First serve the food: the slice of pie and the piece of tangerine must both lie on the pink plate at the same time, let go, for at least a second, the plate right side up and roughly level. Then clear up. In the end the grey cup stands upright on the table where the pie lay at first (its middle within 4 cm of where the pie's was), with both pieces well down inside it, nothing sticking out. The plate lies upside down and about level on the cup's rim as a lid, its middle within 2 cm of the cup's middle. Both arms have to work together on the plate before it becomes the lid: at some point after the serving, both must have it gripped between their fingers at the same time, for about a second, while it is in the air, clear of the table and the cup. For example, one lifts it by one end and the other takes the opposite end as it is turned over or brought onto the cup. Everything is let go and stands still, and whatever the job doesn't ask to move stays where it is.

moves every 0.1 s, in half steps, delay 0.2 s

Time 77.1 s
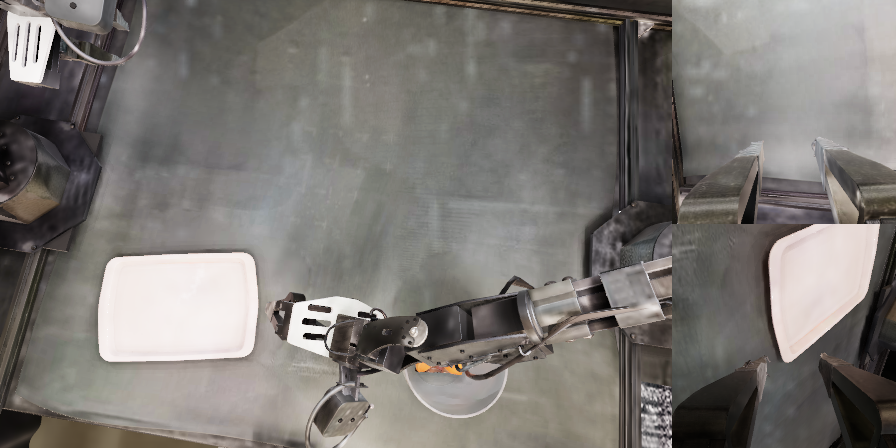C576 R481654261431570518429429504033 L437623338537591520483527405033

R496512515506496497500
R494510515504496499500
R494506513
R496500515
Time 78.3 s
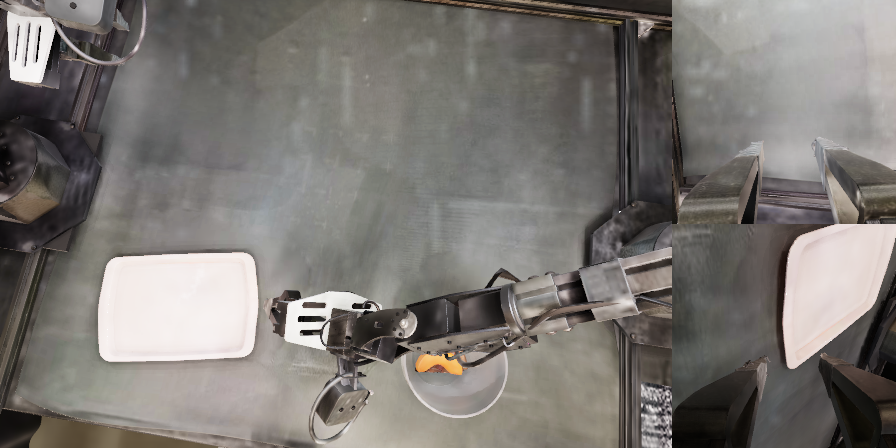C576 R480658263431571517428431497033 L437623338537591520483527405033

R500496500
R500496500
R500496500
R500496500
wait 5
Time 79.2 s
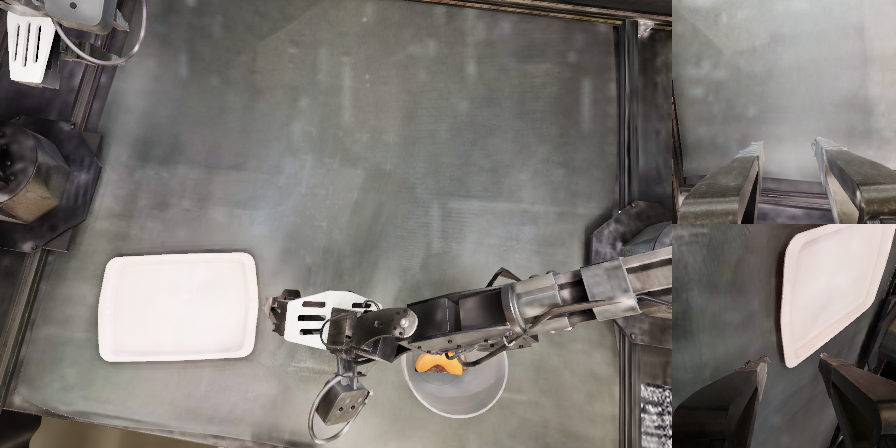C576 R480657263431570517428430497033 L437623338537591520483527405033

R483524506502498500487
R469540510502498500487
R469542510502498498493
R471540506
R472538500
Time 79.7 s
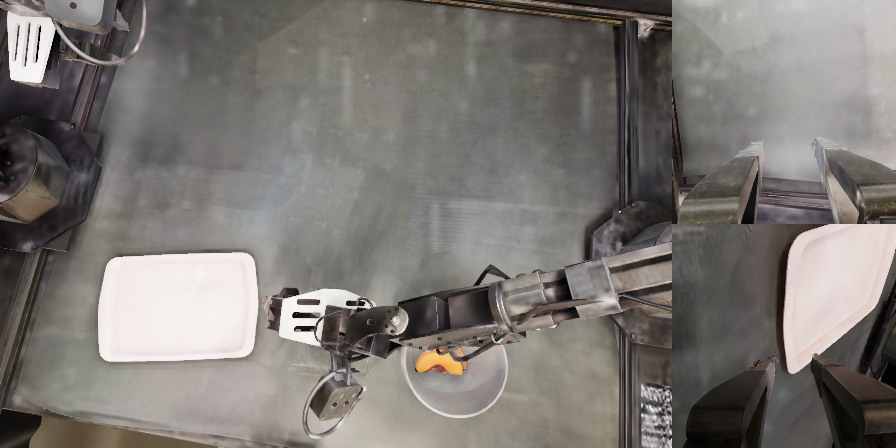C576 R477662265431571517428431497021 L437623338537591520483527405033

R473536498
R479526497
R480520499
R480516499
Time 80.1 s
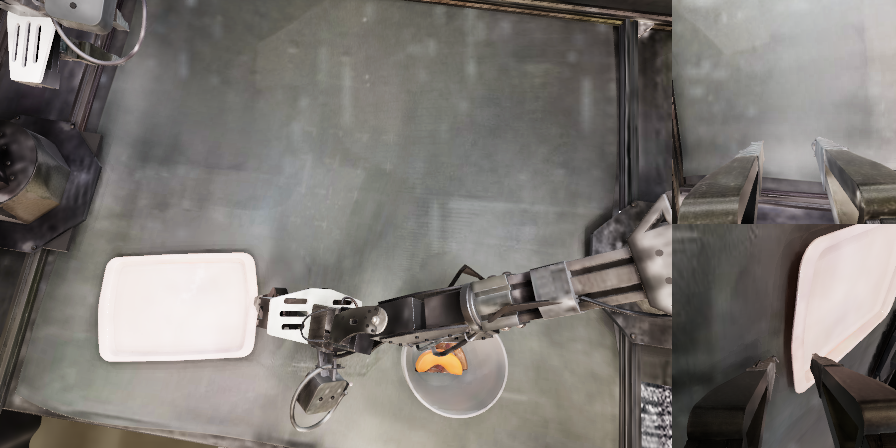C576 R474667265431571517428431497021 L437623338537591520483527405033

R478512499
R478508499
R478508499
R480508499
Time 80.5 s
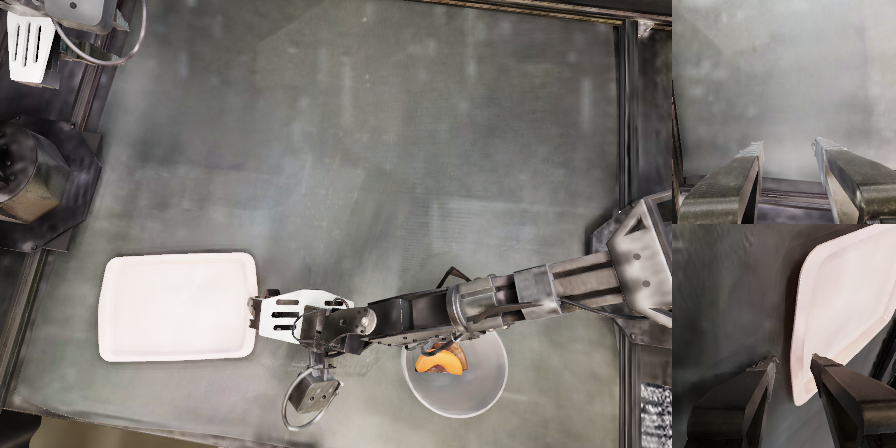C576 R471668265431571517428431497021 L437623338537591520483527405033

R484508500
R490508499
R494508501
R496508501
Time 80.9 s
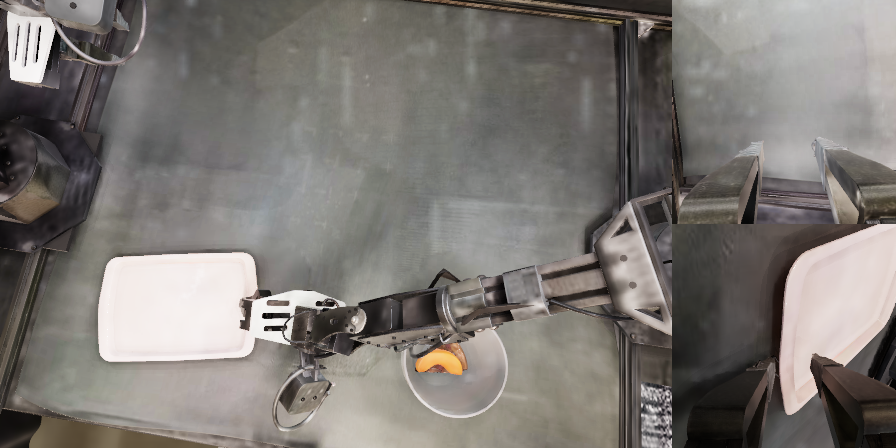C576 R468668265431570516428430497021 L437623338537591520483527405033

R496508501
R496508501
R498508500
R500508500
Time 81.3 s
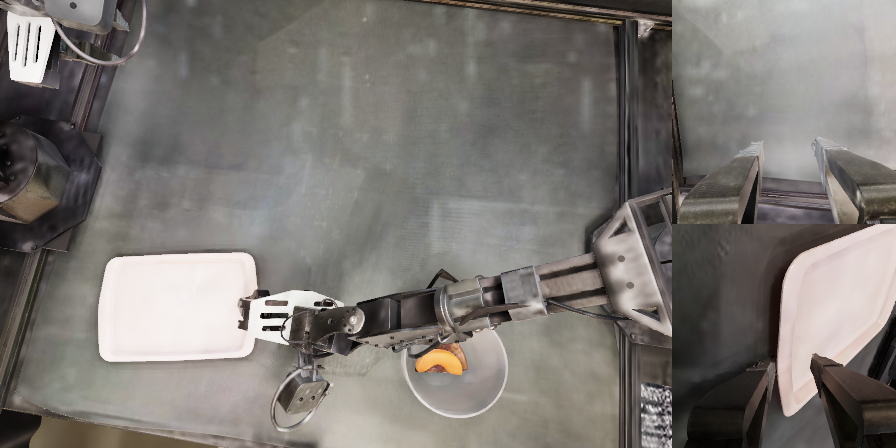C576 R468668265431570517428430497021 L437623338537591520483527405033

R502508500
R502508500
R502508500
R502510500500500498479
R500512500500500498479
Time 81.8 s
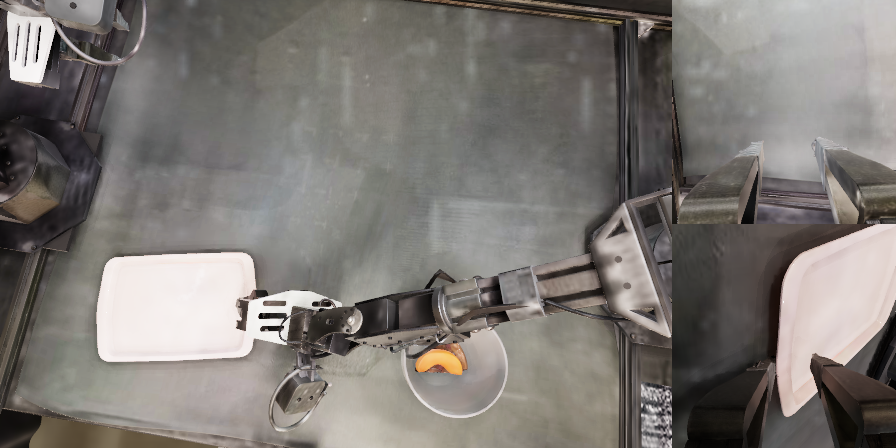C576 R467668265431570517428430496021 L437623338537591520483527405033

R500506500500500500491
R500504500500500500492
R500504500500500500492
R500502500500500500492
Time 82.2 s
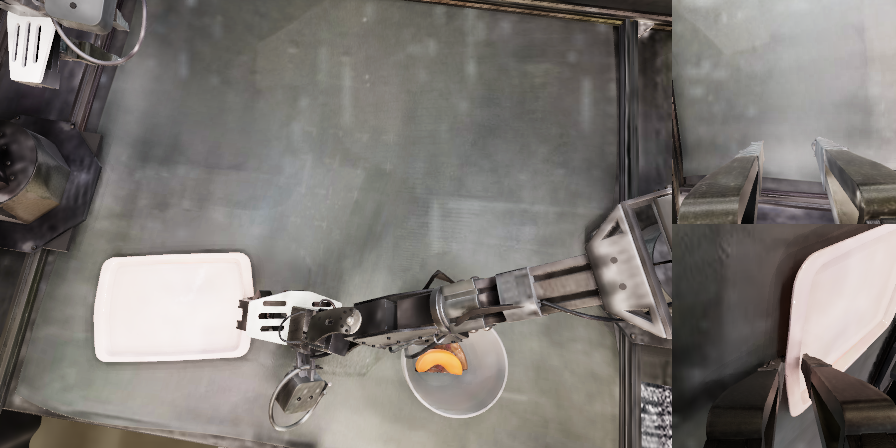C576 R467670265431570517428431496008 L437623338537591520483527405033

hold
R502488500501500508492 L510500488507512491514
R502472500505502518492 L519500477514526484514
R502454498505500523492 L525502464518536481508
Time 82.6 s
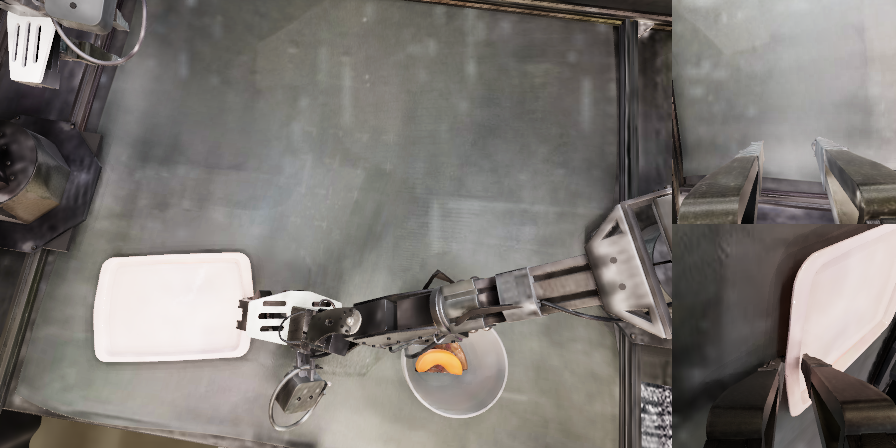C576 R467670265430570517429430497008 L438622338539590520483528406038

R499438494506496527493 L527504460518538481500
R498414488504496530493 L527506460518536481500
R504398483504496532493 L525508460518534481500
R501412482503496524494 L516508471512524486500
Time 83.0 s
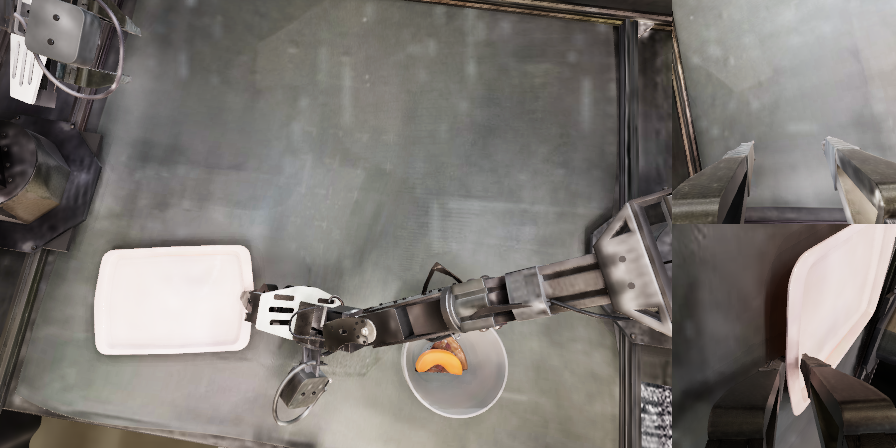C576 R468664267422560520439421499007 L442622332554582520469541414046

R508412483504502516494 L516508471510524488500
R516408486501510510494 L518508471512524488500
R518410485499514508494 L520506469510524488500
R534414481497514505494 L520508469510526488500
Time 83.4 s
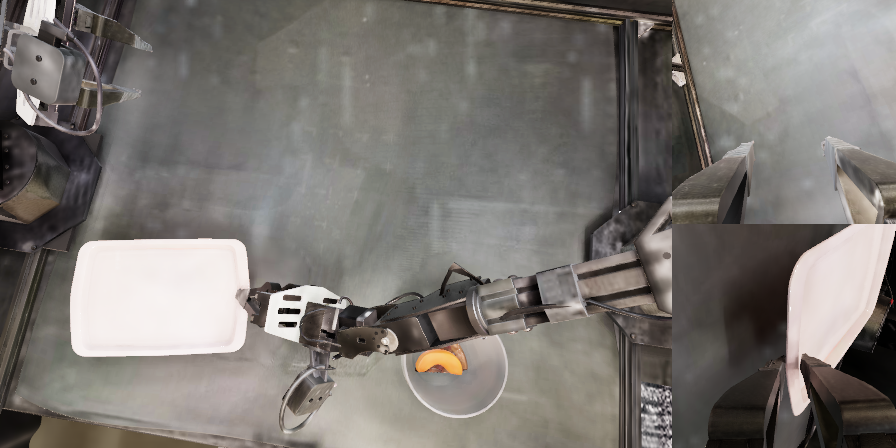C576 R469652267418552523446416498007 L446622327564575518461551423046

R546418481496516503494 L520508469512526488500
R552422481494516503494 L518508467510524488500
R563436477496516503494 L519506463512526488500
R574448477498516502494 L521508465512526488500
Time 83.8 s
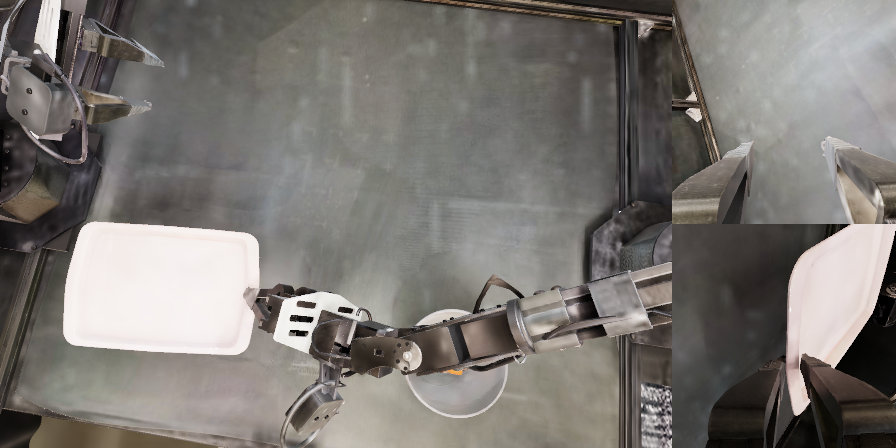C576 R475641265421553531446416504007 L450621322572568513455560433046

R574456477498514502494 L521508465512524488500
R578462477498512502494 L523506464512524486500
R582468478498512502494 L525508460512526488500
R579472477499510504494 L523510462513526490500
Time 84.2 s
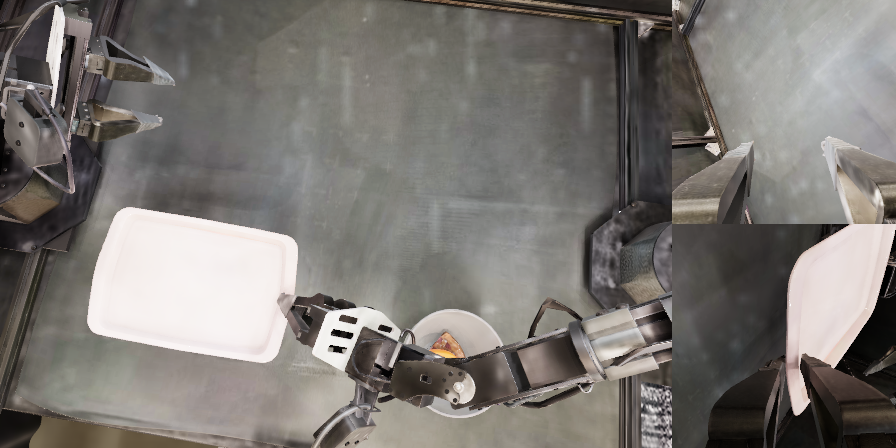C576 R486636263424553537446416510007 L453621318578562508452567444046

R579476477501510504494 L523512460513526490500
R582476478500510502494 L524512458510524488500
R580480479500510502494 L524512456511524490500
R580482479498508502494 L524512454513526490500
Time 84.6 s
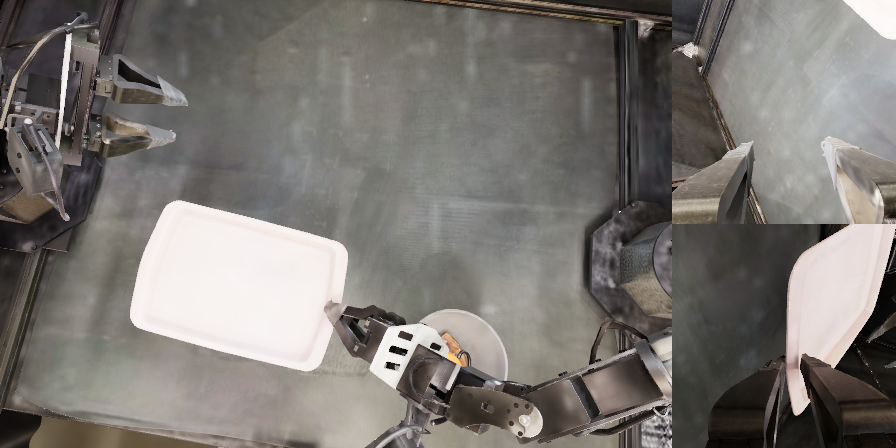C576 R501632260427553544448416514007 L458621311584554500451577458046

R582484480500508502494 L526510456515526490500
R578484481500506502494 L524510456512524488500
R580486481500504502494 L526510454512524488500
R582488480500504502494 L525512452512524488500
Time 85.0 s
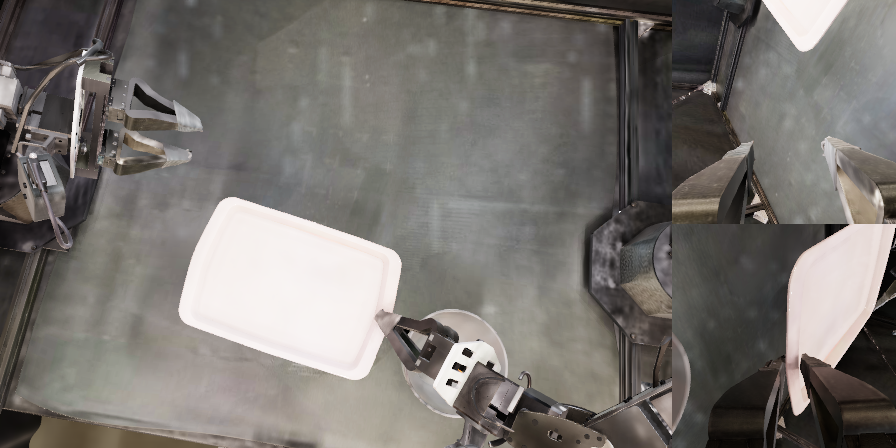C576 R515630257430553548449416518007 L463621304588548492452583472046

R580490483 L524512452513524490500
R574490483 L530510443514528486500
R570490484502500502494 L537510434518532481500
R555492486 L539508432517532479500
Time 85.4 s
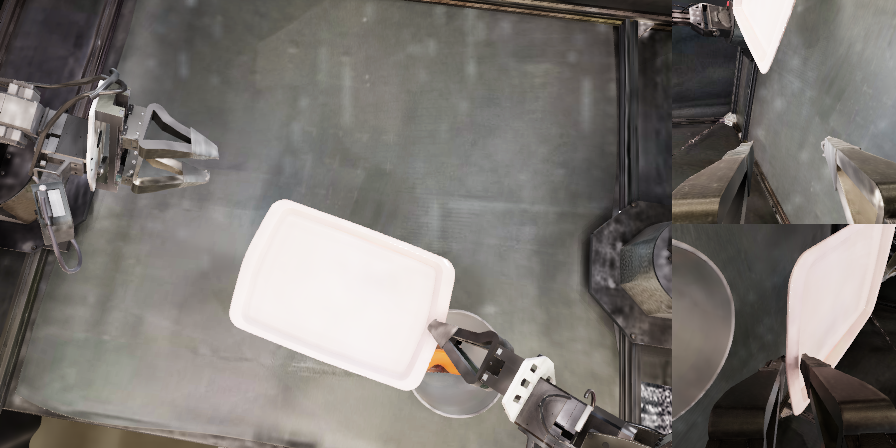C576 R529628255431553550450416519007 L468621296590541483456589486046

R539494490 L533506437514528482500
R527496494 L527504448510522484500
R516498496 L517496465505514489500
R509498495 L516492471503512490500
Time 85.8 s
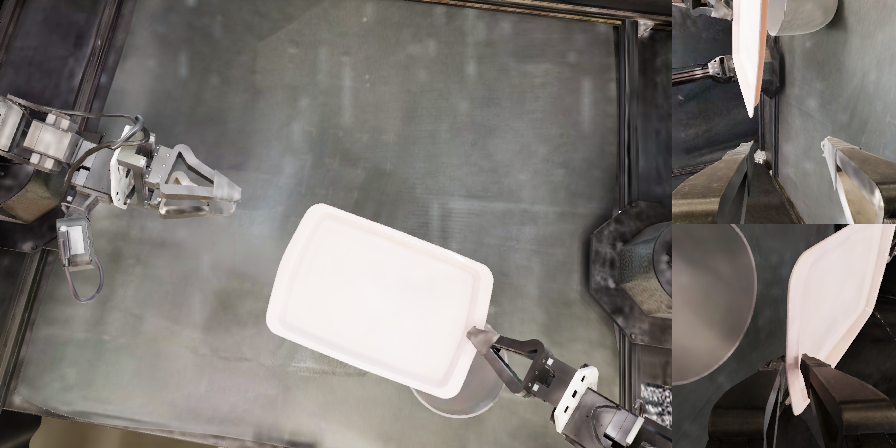C576 R536627254431552550450416520007 L474624286590535472465594502046

R507498495 L516492471503512490500
R507498495 L514492472503510490500
R505498495 L512492474503510490500
R505498495 L511492476501508492500
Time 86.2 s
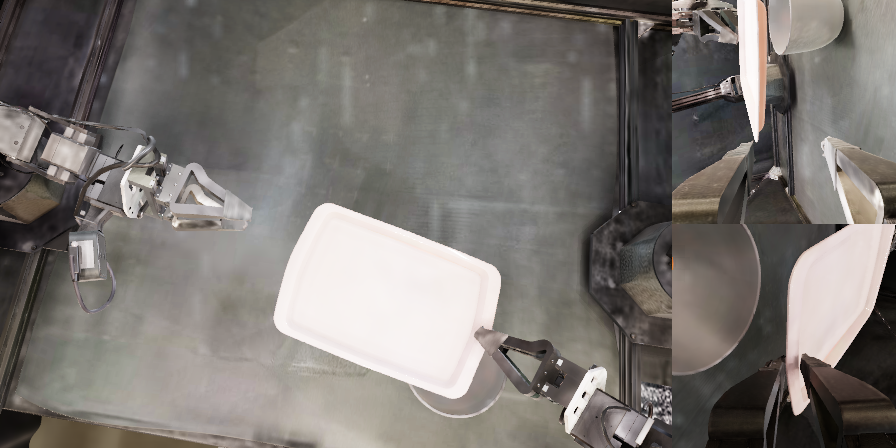C576 R538627254431552550450416520007 L477624282590531468470595507046

R505498495 L511492478501508492500
R505498495 L509492477501508494500
R505498495 L507492479501508492500
R504498497 L505492481501506494500
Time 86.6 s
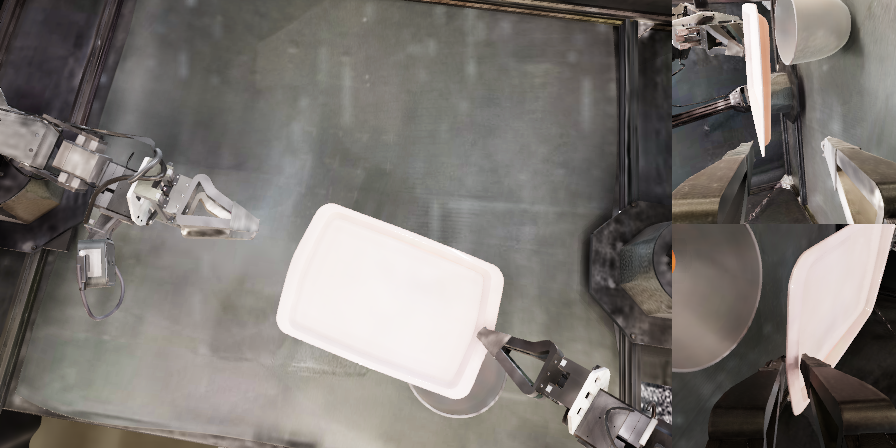C576 R538627253431552550450416520007 L479624280589528465473596510046

R503498495 L502492486499504496500
R501498496 L501492490
R501500496 L499490492
L499492494
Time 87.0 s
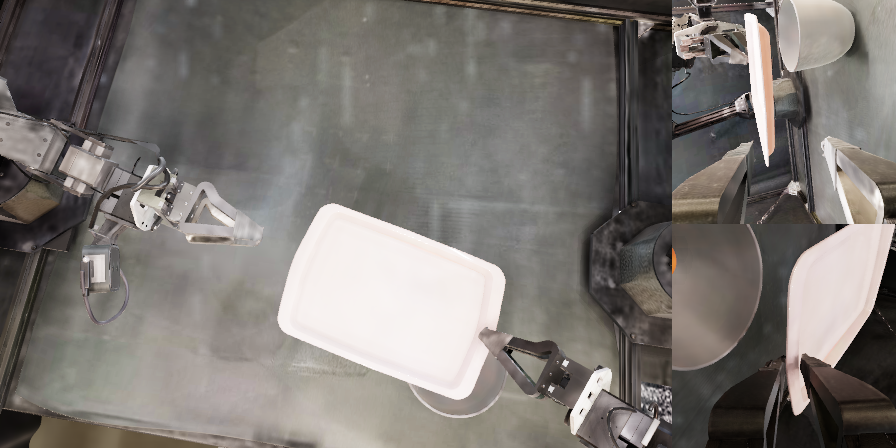C576 R538627253431552550450416520007 L480624278589527463475596511046

L499492494
L499492494
L499494494
L500496498
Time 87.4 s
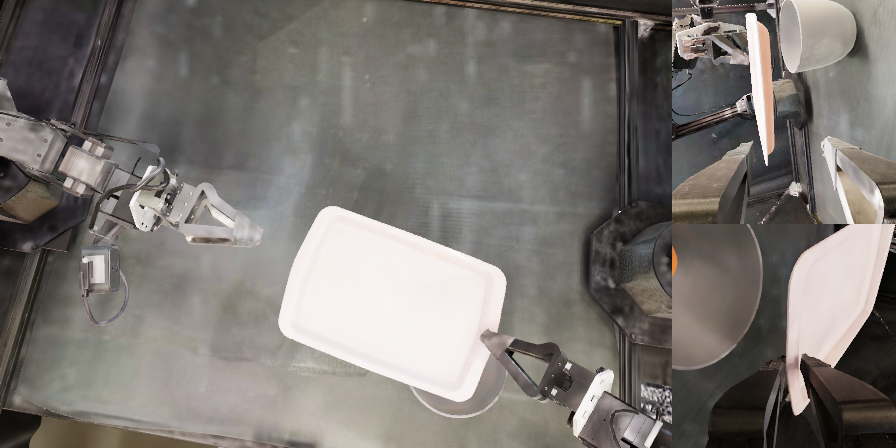C576 R539627253431552550450415519007 L480623277589527463476596511046

hold
hold
hold
hold
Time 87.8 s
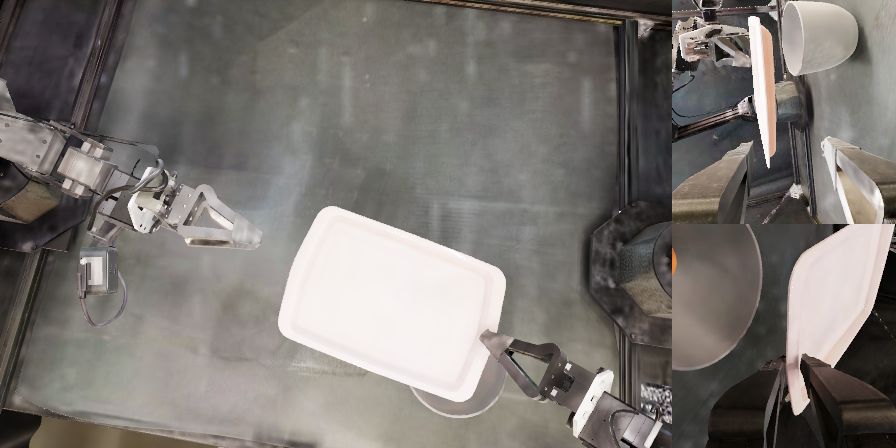C576 R538627253431552550450415518007 L480623277589526462476597511046

hold
L522492485507498507500
L542486466514496514500
L534492467510496515500
L534506471504498512500
L540514480501498508500
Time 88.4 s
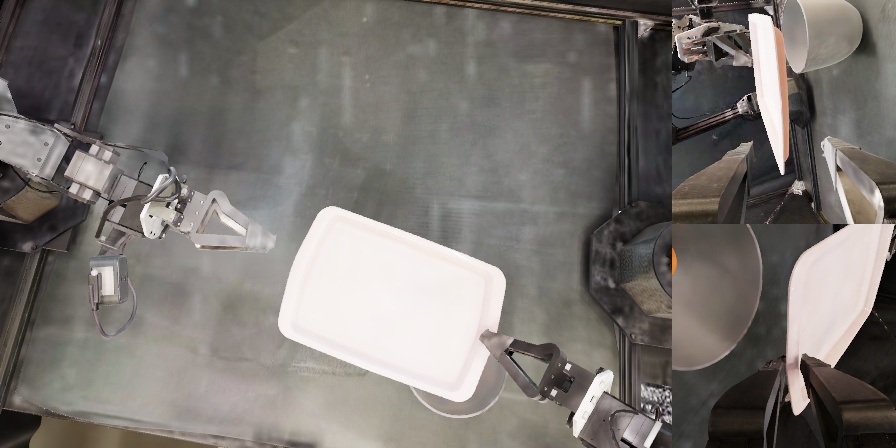C576 R538627253431551550450415518007 L485620273588532466472595516046

L540518482
L524512486
L518512487
L521510489
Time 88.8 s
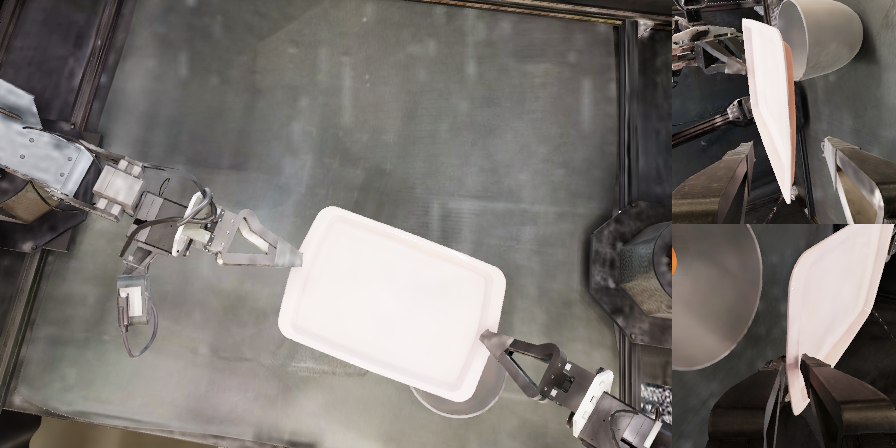C576 R538627253431551550450415518007 L491622271588535467468594515046

L521508489
L517508490
L515508492
L515508492
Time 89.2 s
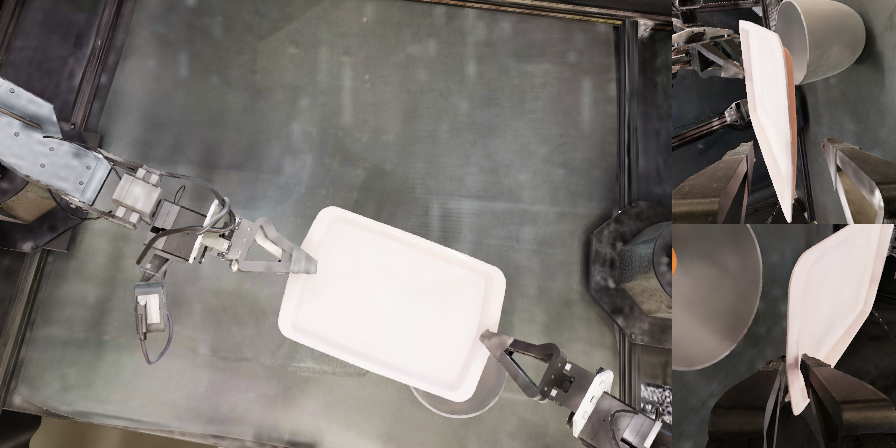C576 R538627253431551550450415518007 L494623270588535467468593515046

L515506492
L513504492
L507504495
L501502496
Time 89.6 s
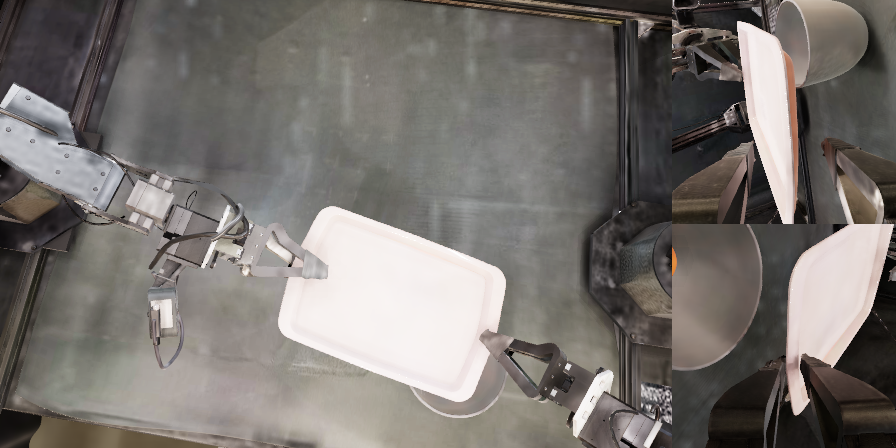C576 R538627253431551550450415518007 L497625269588535467468593516046

hold
hold
hold
hold
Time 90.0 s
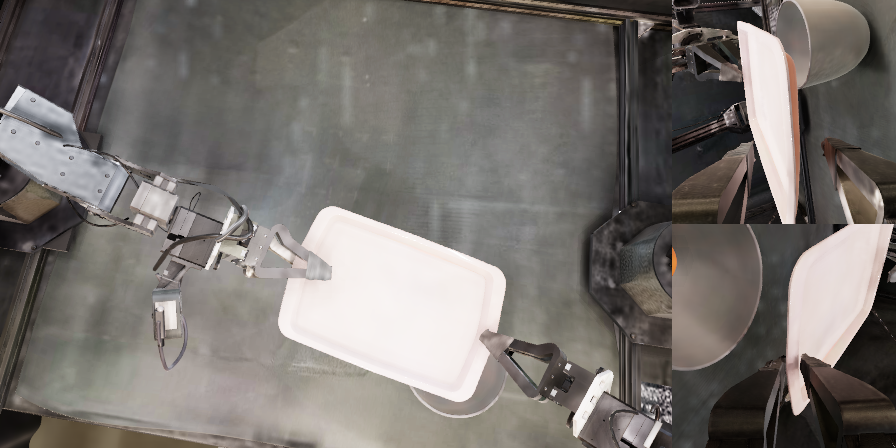C576 R538627253431551550450415518007 L497625268588535467468594515046

hold
hold
hold
L500500500500500500460
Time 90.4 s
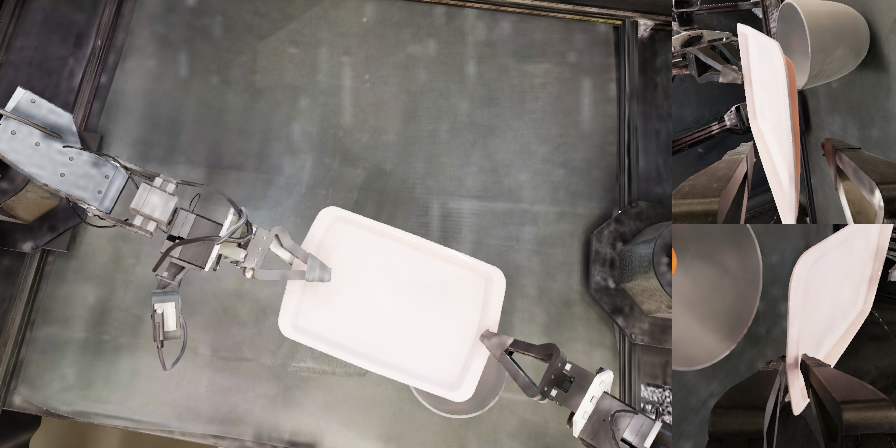C576 R538627253431551550450415518007 L497625268587535467468594516046

L500500500500500500460
L500500500500500500468
L500500500500500500488
L500500500500500500494
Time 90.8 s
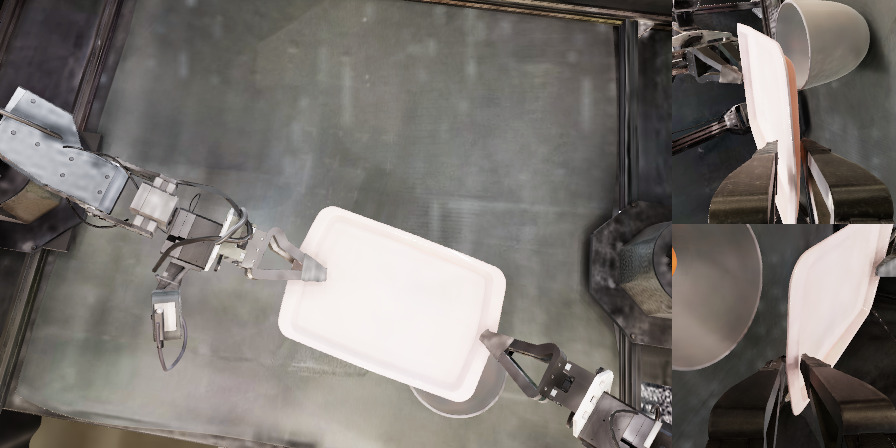C576 R538627253430551550450415518007 L497625268587535467468593516007

L500500500500500500494
L500500500500500500494
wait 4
R500496500 L500494500
R500488502 L500490500
R500484500 L500482500
R500480500 L500476500
R500478498 L500474500
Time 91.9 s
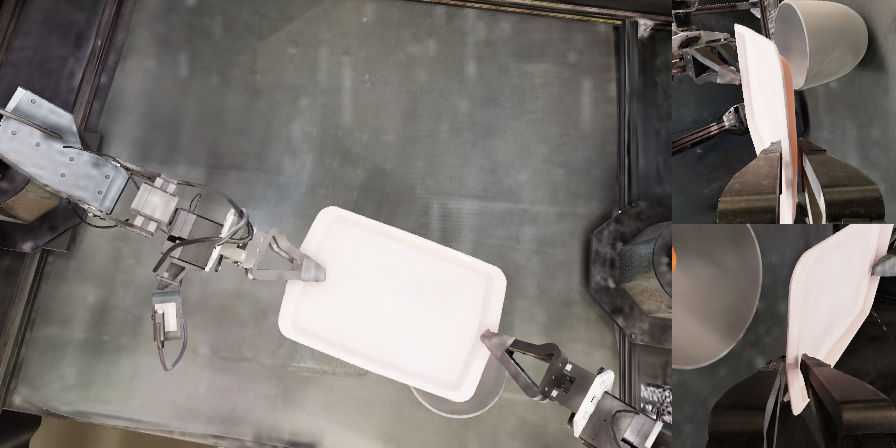C576 R539626253430551550450415517007 L497625268587536467468593516007

R500478498 L500472500
R500476498 L500472500
R500476498 L500472500
R500478498 L500472500
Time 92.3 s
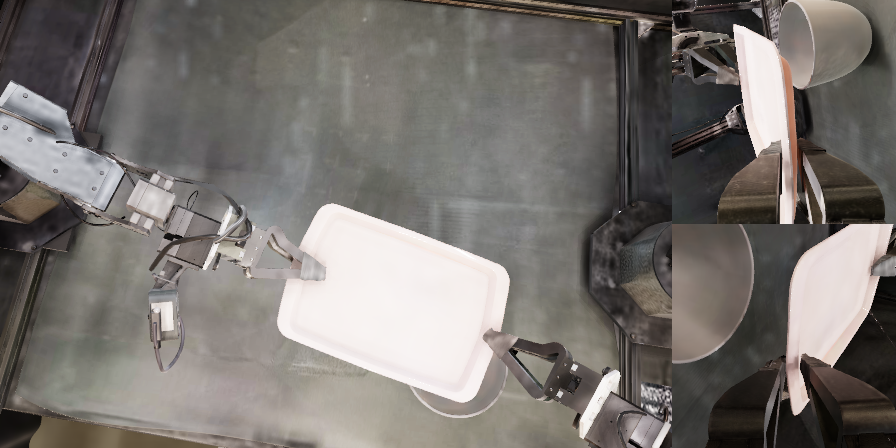C576 R539623253430551550450415517007 L497622268587536467468593517007

R500478498 L500472500
R500484498 L500478500
R500486498 L500482500
R500492498 L500486500
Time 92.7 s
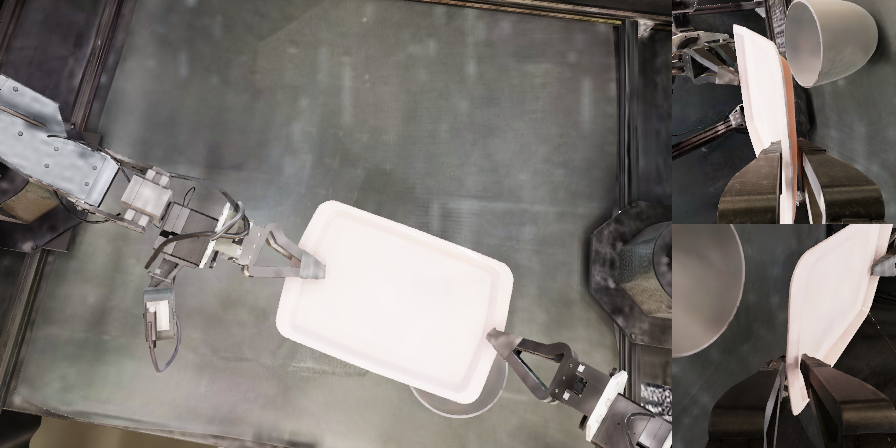C576 R539621253430551550450415517007 L497620268587536467467593517007

R500492498 L500488500
R500492498 L500488500
R500492498 L500488500
R500494498 L500490500
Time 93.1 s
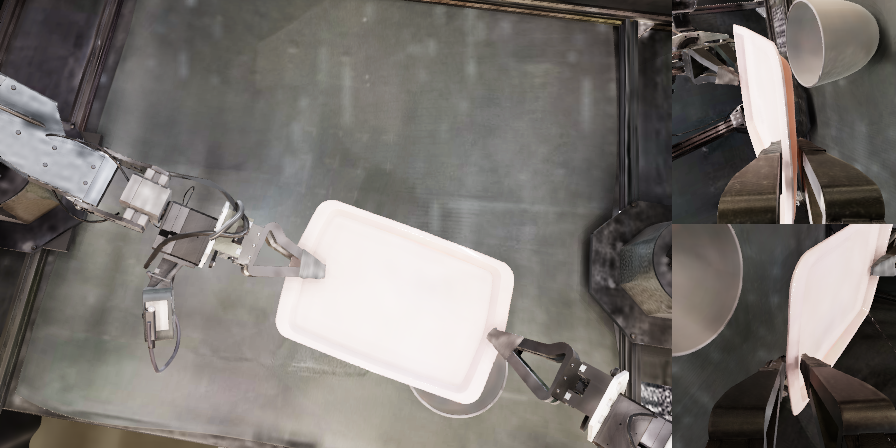C576 R539620253430551550450415517007 L497619268587536467468593517007

L500492500
L500494500
L500496500
L500494500
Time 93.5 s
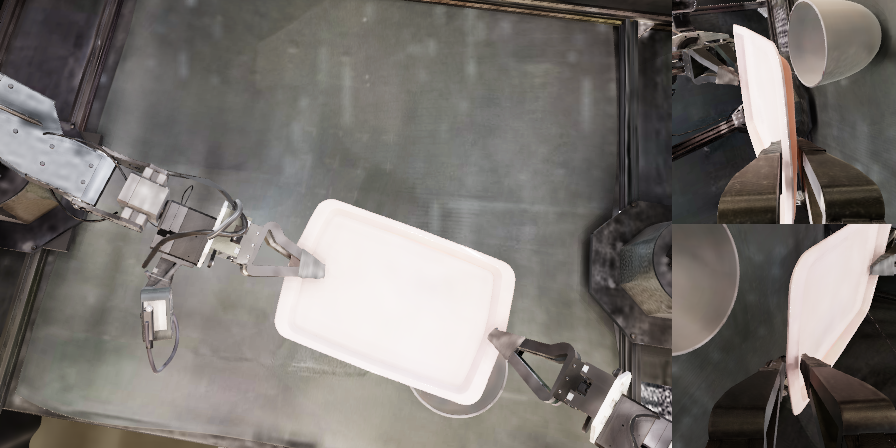C576 R538620253430551550450415518007 L497618268587536467468593516007

L502496502
R500502498500500500534 L502496502
R500502498500500500534 L502496502
R500500498502500502525
R498500500502500502506 L502504502
L500506500
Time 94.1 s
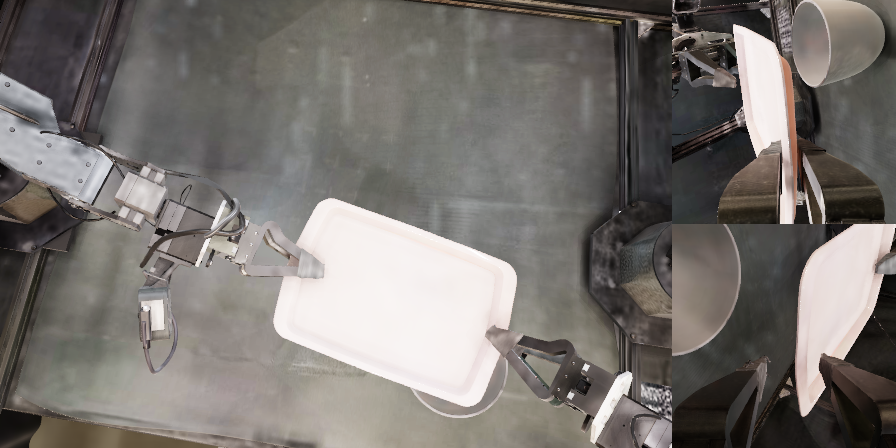C576 R539620253431552550450415519038 L497617268587535467469594516007

hold
L500506500
R520486485500496500500 L500506500
R542472470498492500500 L500504502
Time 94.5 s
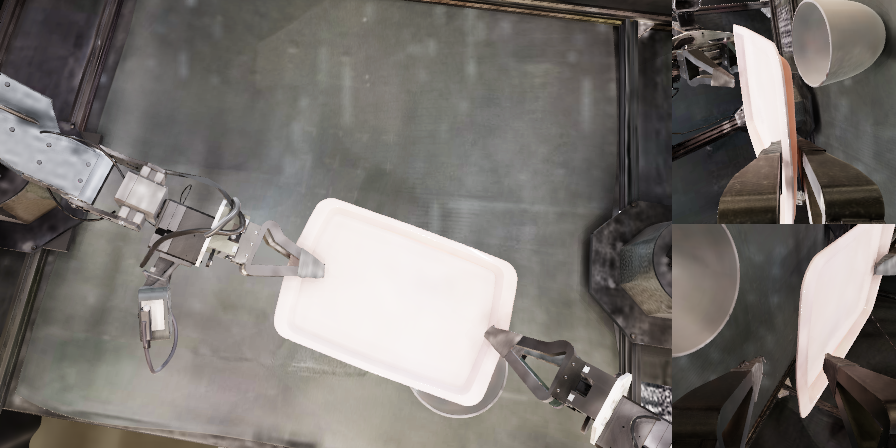C576 R538620253430551550451415518039 L497617268588535467469594516007

R559462457494488503500
R540472470496492501500
R537478475490482503500 L505504495486496502494
R538478472482472505500 L511502490470490504494
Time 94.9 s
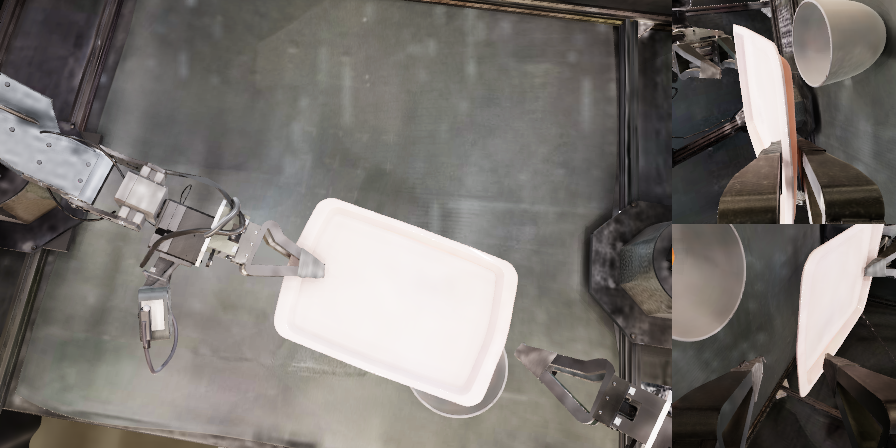C576 R546615247427551546451415516039 L497617268588535467469594516007

R548480465479462507500 L512500488461488508494
R548484465481458507500 L512498486459488508494
R546484465480458505500 L514494484456490506494
R544486466478460505500 L514496484456490506494
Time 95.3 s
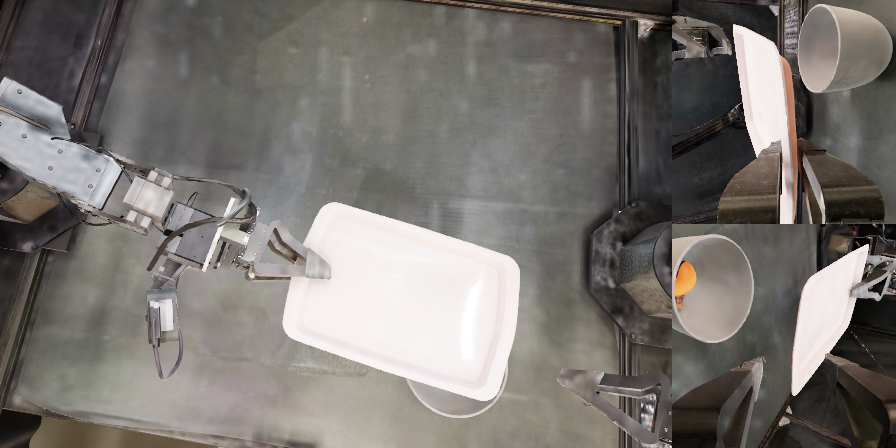C576 R552611243419552528451415518039 L499618267588532466465594497007

R535490473484468504500 L514496484458490506494
R529494478488474504500 L514496482458490506494
R520496483492480501500 L514494482456490506494
R516498486492484501500 L514494482456492506494
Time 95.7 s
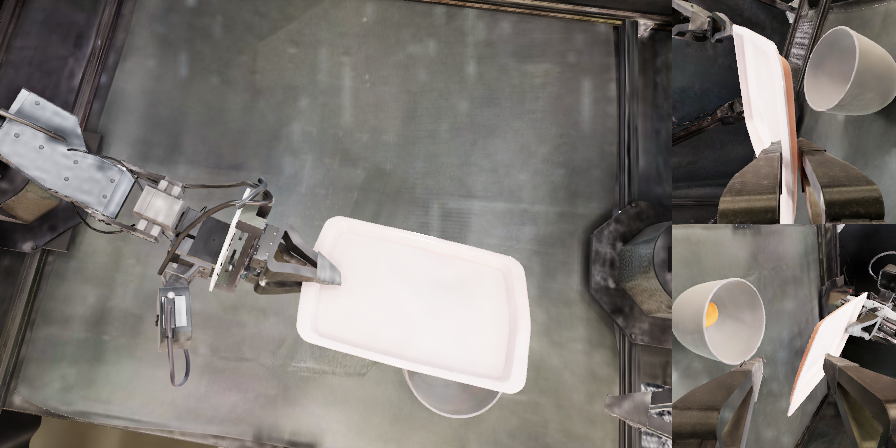C576 R559608237414551503450415518039 L502618265590527465462588470007

R511502490496488501500 L514494484456492506494
R509502493498490500500 L514494486458494506494
R505502495 L512494484458494506494
R505504495 L512492482458494506494
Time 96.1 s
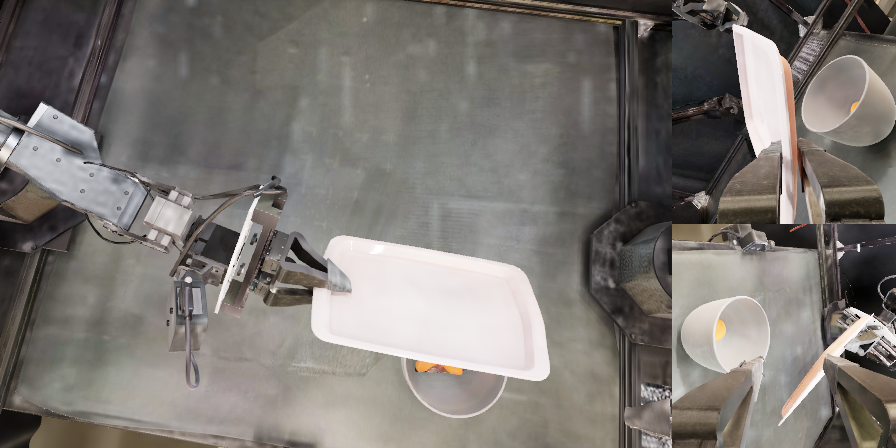C576 R562607235414551492449416519039 L504618263591521463460572443007

R503506495 L512494482456496506494
R502506498 L514492484456496506494
R500506500 L512494484458496506494
R500506500 L512492486458496504494
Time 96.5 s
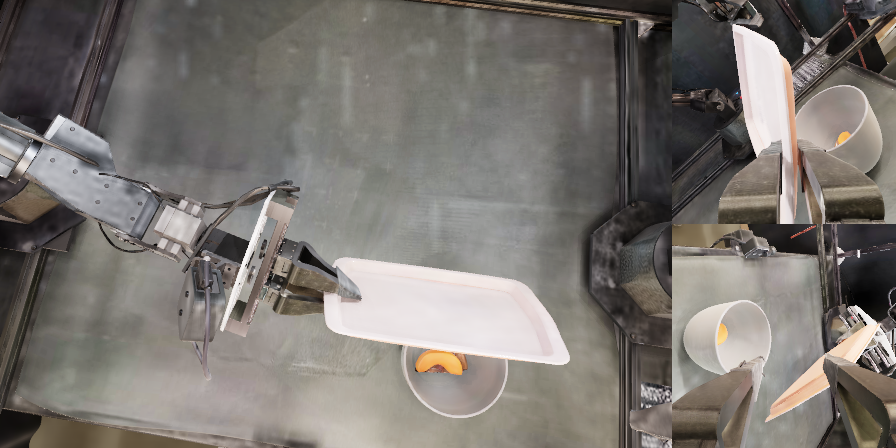C576 R563606235414550490449416518039 L507618261591515462460551424007

R500506500 L512494482458498506494
R500506498 L512494482456498506494
R500504498 L512494484458498506494
L512492482458500504494
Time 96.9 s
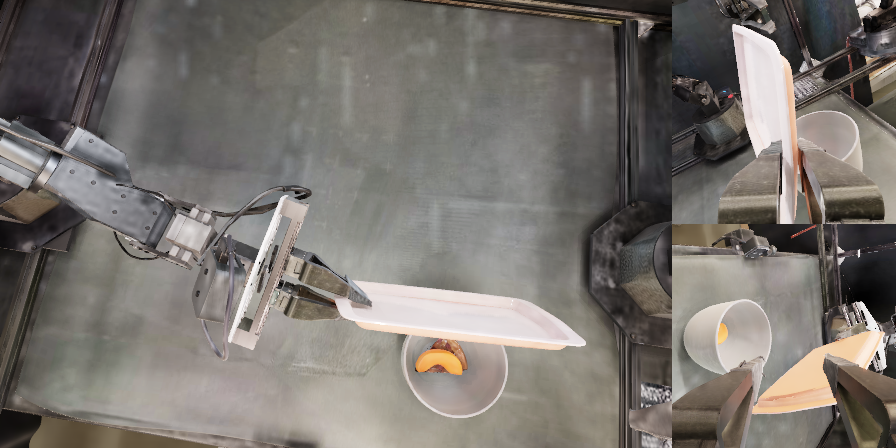C576 R563607235414551491449416518039 L509618259592509462460527412007

L510494484458500506494
L510494484458500506494
L508494485458502506494
L508494485458502506494
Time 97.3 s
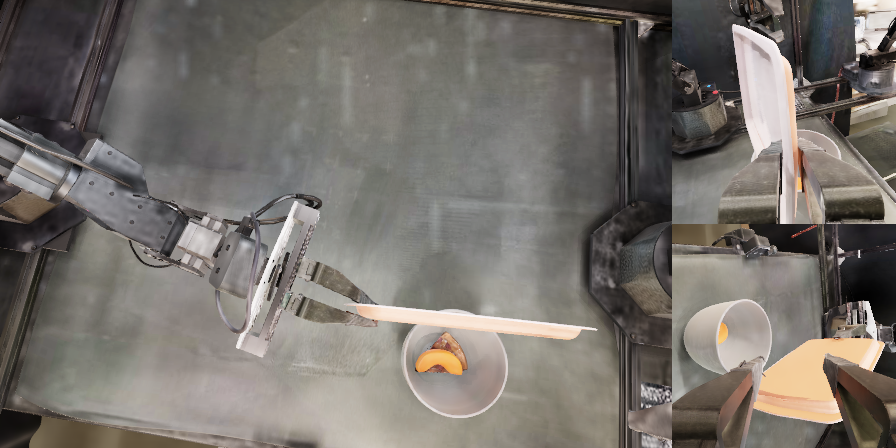C576 R563607234414551491449416517039 L512618257592503461461500408007

L508496487458502506494
L508498487460502506494
L506500487460502506494
L504500487458504506494
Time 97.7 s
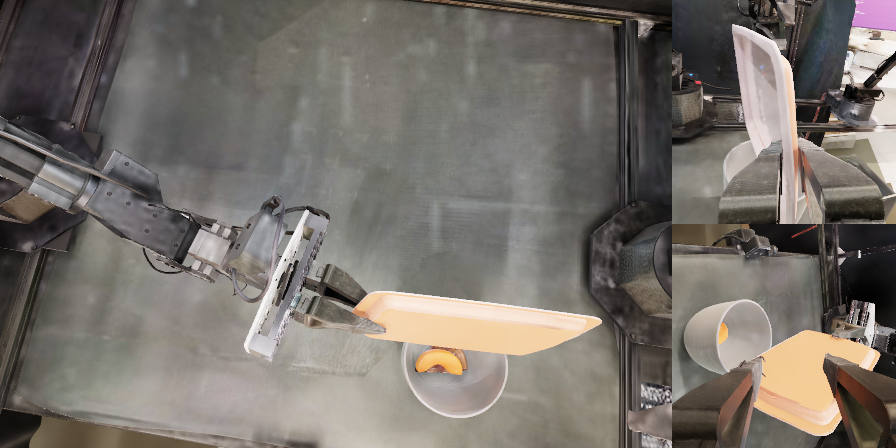C576 R563607234414551491449416517039 L514619256592498461462472412007

L504500487458504506494
L505502489461504508495
L503500490461504508495
L503502490461506508495
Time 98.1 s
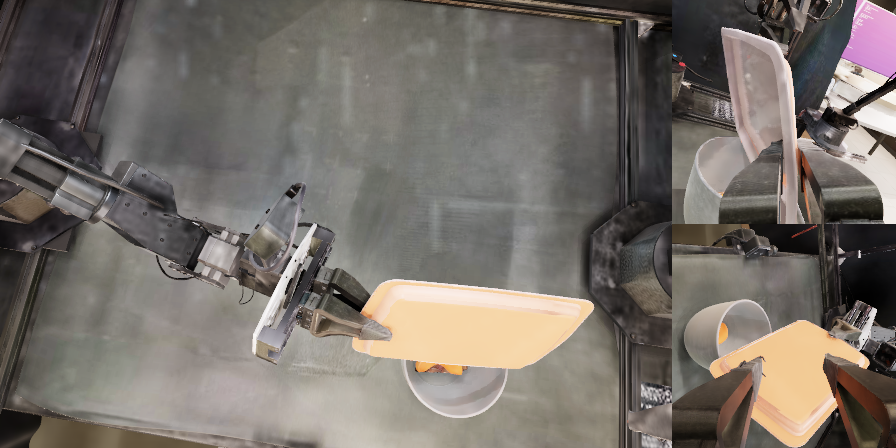C576 R563607234414551491449416517039 L515620254592492461464447424006

L501506490461506508495
L501506490460506506495
L499508492461506508495
L499510492461508508495
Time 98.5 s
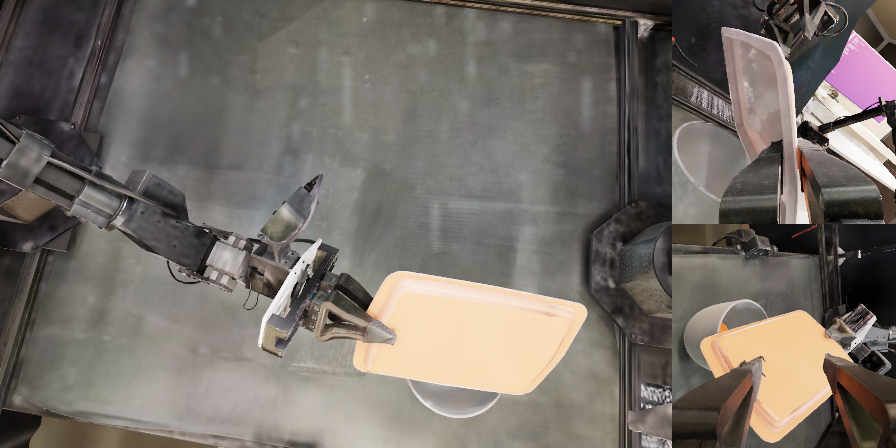C576 R563607234414551491449416517039 L516622254592488462466426442006

L499510492463508507495
L499510494463508507495
L497508496461508508495
L497508496461506508495
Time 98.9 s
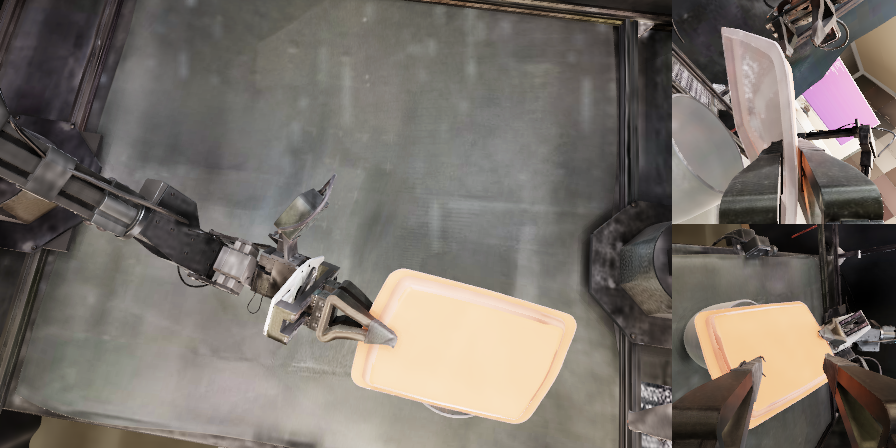C576 R563607234414551491449416517039 L516626253591484462470411465006

L497502496478504503495
L497502496478506503495
L497506494473508506495
L497502496478506503495
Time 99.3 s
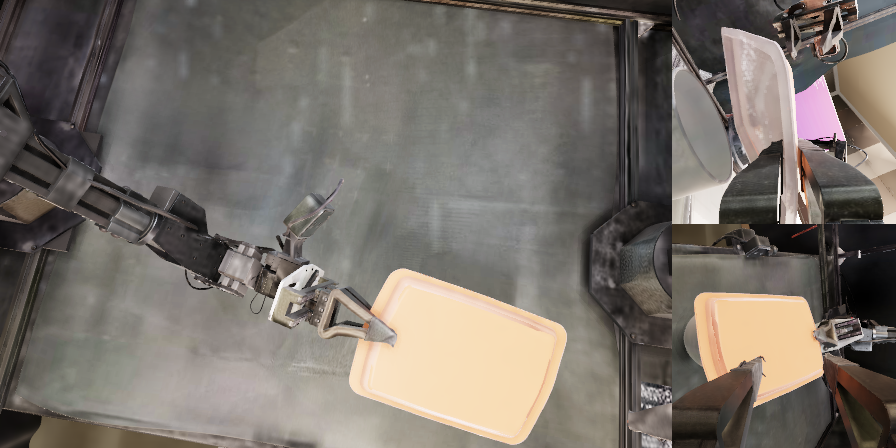C576 R563607234414551491449416517039 L517628253591481463474405485006

L500504498476506503495
L500504498470508504495
L497502496478506503495
L498496498490502501495
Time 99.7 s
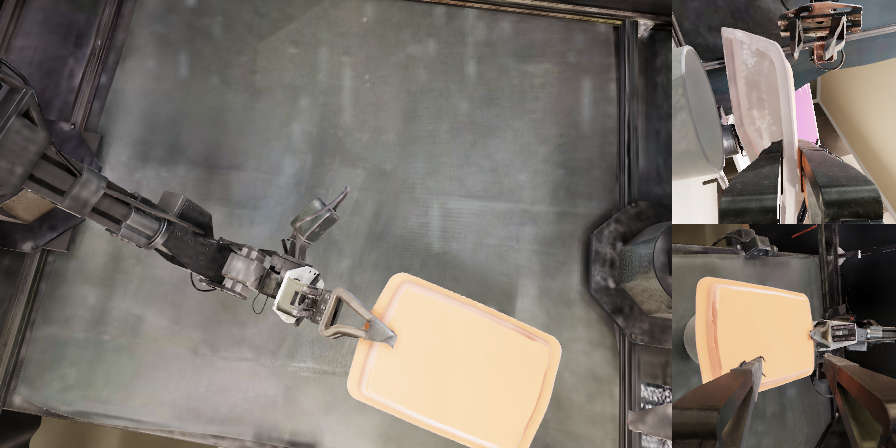C576 R563607234414551491449416517039 L517630252590478463478403504006

L498492498
L498492498
L497492496
L497492496
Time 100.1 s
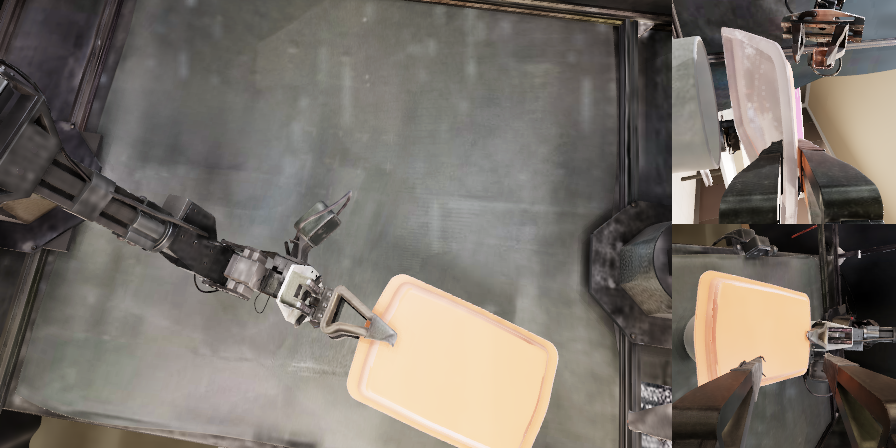C576 R563607234414551491449416517039 L517631253591477464479403509006

L497492496
L497492496
L498494498
L498494498
L498492498
L498494498
L498496500
hold
